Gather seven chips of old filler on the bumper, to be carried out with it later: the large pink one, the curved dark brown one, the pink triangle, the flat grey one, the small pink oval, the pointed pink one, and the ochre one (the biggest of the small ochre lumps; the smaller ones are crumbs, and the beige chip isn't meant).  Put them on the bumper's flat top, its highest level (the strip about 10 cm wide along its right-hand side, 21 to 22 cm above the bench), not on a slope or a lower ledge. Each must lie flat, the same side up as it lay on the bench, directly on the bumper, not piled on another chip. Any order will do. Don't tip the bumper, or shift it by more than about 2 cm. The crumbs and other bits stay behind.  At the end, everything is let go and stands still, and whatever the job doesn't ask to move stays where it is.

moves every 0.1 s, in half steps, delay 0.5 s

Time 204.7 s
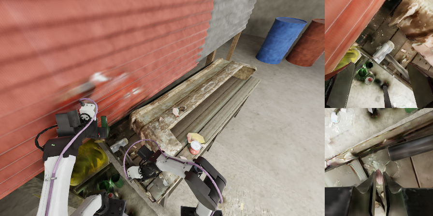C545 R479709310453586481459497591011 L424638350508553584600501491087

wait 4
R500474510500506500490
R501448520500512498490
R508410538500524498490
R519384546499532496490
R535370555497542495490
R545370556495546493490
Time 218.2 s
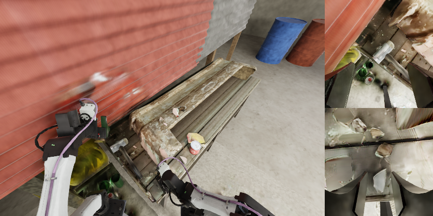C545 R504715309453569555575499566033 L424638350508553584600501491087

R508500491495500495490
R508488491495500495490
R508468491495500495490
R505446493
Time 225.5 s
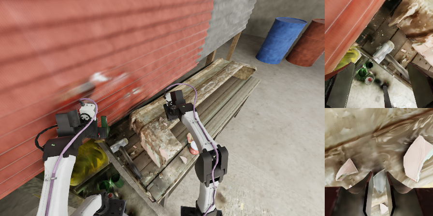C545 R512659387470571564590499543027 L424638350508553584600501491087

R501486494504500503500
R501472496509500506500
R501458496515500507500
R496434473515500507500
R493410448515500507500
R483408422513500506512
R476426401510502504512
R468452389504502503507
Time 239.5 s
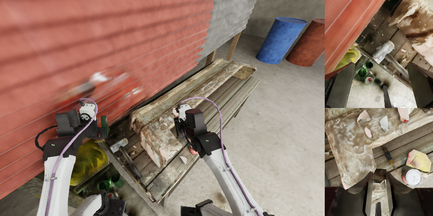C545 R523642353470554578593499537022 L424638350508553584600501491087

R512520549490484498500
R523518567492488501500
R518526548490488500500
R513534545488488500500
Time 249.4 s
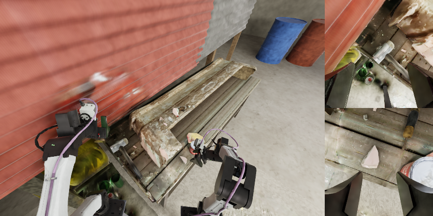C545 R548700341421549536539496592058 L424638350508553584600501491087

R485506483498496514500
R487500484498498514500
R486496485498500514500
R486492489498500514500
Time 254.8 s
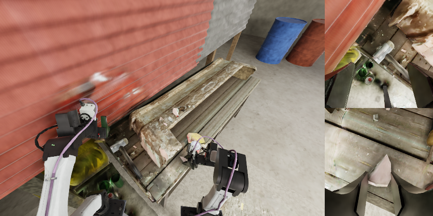C545 R537714340416543532534498594037 L424638350508553584600501491087

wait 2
R504492499
R507484497
R522466492
R537450486
R530450489
R512456490
R494466489499498506500
R493470495499498506500
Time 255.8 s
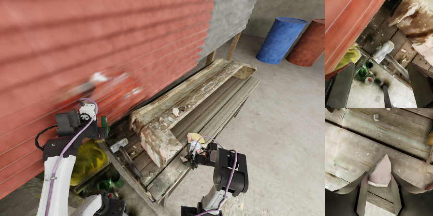C545 R537714340416544531533498594037 L424638350508553584600501491087

R494470501501500506500
R495468503503500507500
R495472503503502507500
R493478503503502507500
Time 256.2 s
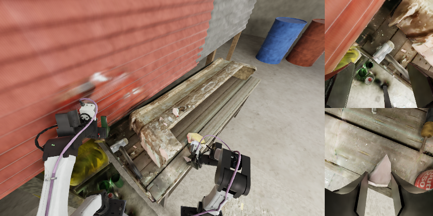C545 R543711339417547531534498594037 L424638350508553584600501491087

R493486503503502507500
R495492503501502506500
R496496501
hold
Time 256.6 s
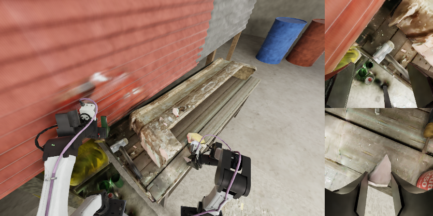C545 R542710338417547530533499594037 L424638350508553584600501491087

hold
hold
hold
hold
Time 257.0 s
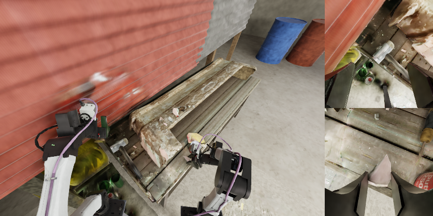C545 R542708338416545531533497594037 L424638350508553584600501491087

R507474509500506500500
R511446518500510500500
R516408539500522500500
R517380556500530502500
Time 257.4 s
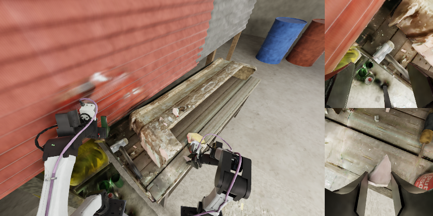C545 R542707338416544531533498594037 L424638350508553584600501491087

R515372565495538503500
R515376576495542503500
R515384590494548501500
R517390600496552499500
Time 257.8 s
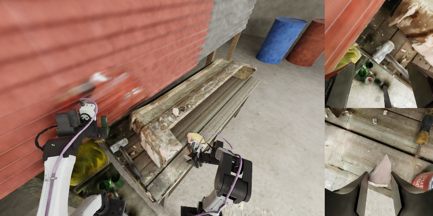C545 R542703340417544533536498593037 L424638350508553584600501491087

R521392615498556498500
R527390626501560496500
R529396637503564494500
R532404643505566495500
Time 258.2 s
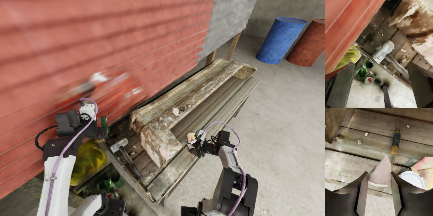C545 R544682348423542548552499585037 L424638350508553584600501491087

R533434638503564494500
R537454630501562494500
R537460618503556494500
R534460619507554493500
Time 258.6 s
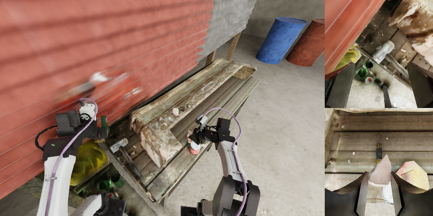C545 R544665362434543562569502572037 L424638350508553584600501491087

R532462619509554493500
R529468617510552491500
R530474619510552491500
R532476619510552491500
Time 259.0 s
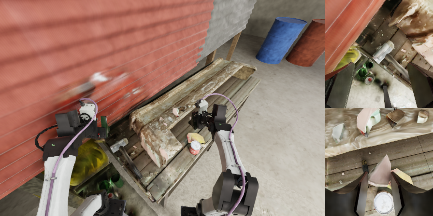C545 R545654378451545575585504553037 L424638350508553584600501491087

R531482613507552493500
R530494611505552493500
R528506610503552494500
R528512608503552492500
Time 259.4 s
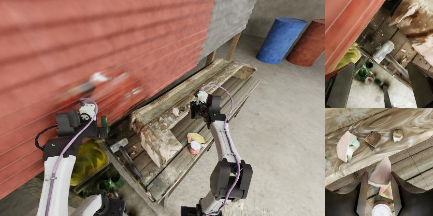C545 R547649392467546582593503536037 L424638350508553584600501491087

R527526602501550494500
R527534590501546492500
R525536577501542492500
R522532559501534492500
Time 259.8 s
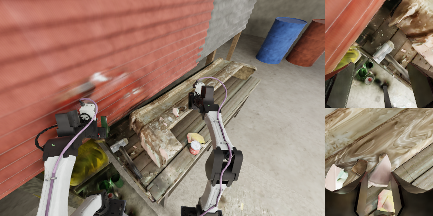C545 R548646407483545588598502518037 L424638350508553584600501491087

R521532546503528492500
R518532536505524493500
R516532535505520493500
R512532537507518493500
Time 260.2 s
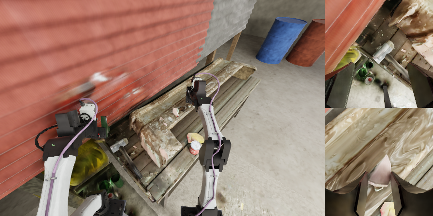C545 R549648421498546589600502501037 L424638350508553584600501491087

R510536538507516493500
R508528536509514493500
R506526536509514493500
R506530534509512493500
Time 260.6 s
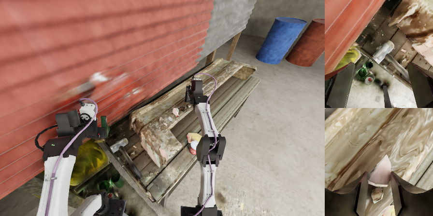C545 R550652425506548587600501493037 L424638350508553584600501491087

R506534534509512493500
R506532534510512491500
R508518534512512492500
R508506534514510492500
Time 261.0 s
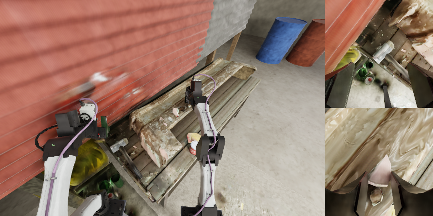C545 R551655425508550587600501490037 L424638350508553584600501491087

R508506534514510492500
R509508532514510492500
R509508532514510492500
R507508530511510494500
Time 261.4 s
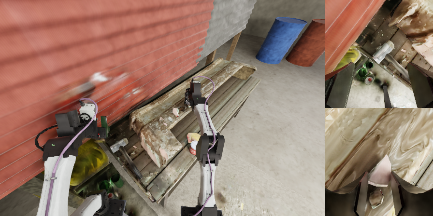C545 R551658425508551586599501489037 L424638350508553584600501491087

R506502523509508495500
R505502517507506497500
R505500509
R503500505
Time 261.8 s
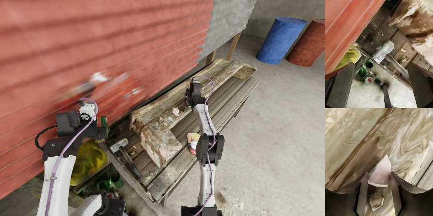C545 R551659426510550586599501489037 L424638350508553584600501491087

hold
hold
hold
hold
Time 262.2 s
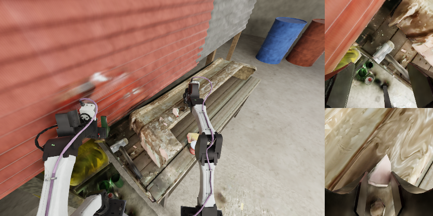C545 R551659429514546588599499485037 L424638350508553584600501491087

R500500498498498500514
R500500498498498500514
R500500498498498500510
R501500496
R501500496
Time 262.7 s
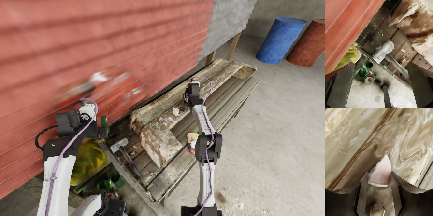C545 R552659430514545588599499484037 L424638350508553584600501491087

R501500494
R501488496
R499478496
R500458498502500500500
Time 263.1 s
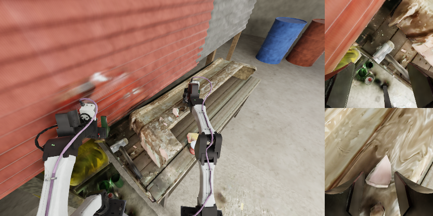C545 R552659430514545588599499484050 L424638350508553584600501491087

R501446496
R497440479
R494440462
R491438436498500500500
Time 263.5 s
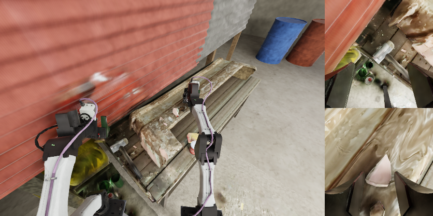C545 R552659430514546588599499485050 L424638350508553584600501491087

R487408412
R486398425510500500500
R491396448516500501500
R497422471516502501500
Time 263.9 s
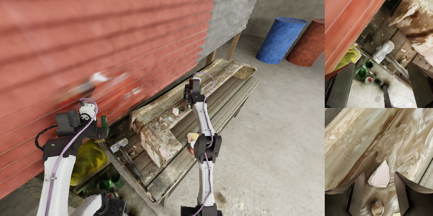C545 R552652430514544589599499484050 L424638350508553584600501491087

R501456484510502500500
R502468488508502499500
R502464488508502499500
R502456490510502500500
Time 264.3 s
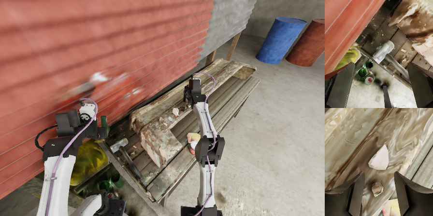C545 R550648421513549586599498486050 L424638350508553584600501491087

R499452492512502500500
R499462494510502500500
R498478500508500501500
R499498506
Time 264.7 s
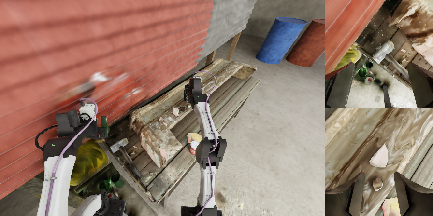C545 R550646420513548587599498486050 L424638350508553584600501491087

R499514508
R499514506
R499512506
R499508504
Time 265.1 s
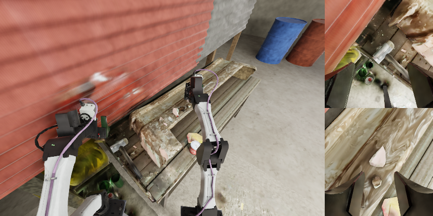C545 R550640418514544589599498485050 L424638350508553584600501491087

R499508504
R499510504
R499510504
R500510502
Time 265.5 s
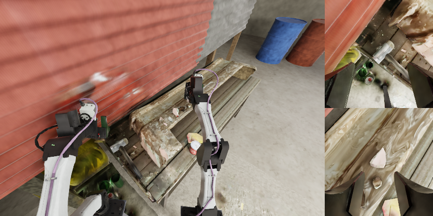C545 R550639418514543589599498485050 L424638350508553584600501491087

R500510502
R500510502
R500508502
R500506502
R500506502
R502506502
R502506502
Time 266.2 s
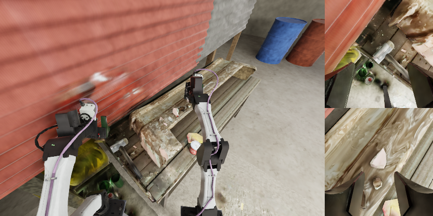C545 R550640418514543589599499485050 L424638350508553584600501491087

R502506502
R502506502
R500506502
R500506502
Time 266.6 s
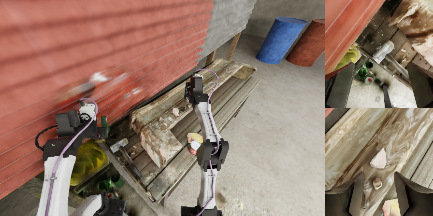C545 R550640418514543589599499485050 L424638350508553584600501491087

done
